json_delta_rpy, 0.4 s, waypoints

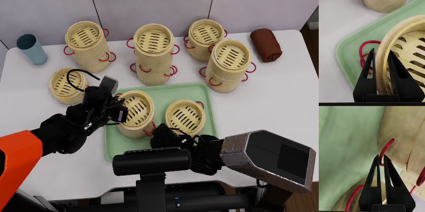R 228 -13 35, 58 48 -66, 51 42 75, 6. L 322 98 99, 68 -38 -63, -49 -87 -1, 16. Camera -31 -15 832, 41 -1 -91, -7 -100 -2

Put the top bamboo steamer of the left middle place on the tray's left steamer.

{"right": {"position": {"x": 0.0, "y": -0.2, "z": -0.1}, "rotation": {"roll": -0.1, "pitch": 0.0, "yaw": 0.0}, "grip": 0.00}, "left": {"position": {"x": 1.7, "y": 0.5, "z": -4.8}, "rotation": {"roll": 1.5, "pitch": 2.6, "yaw": 0.2}, "grip": 0.00}}
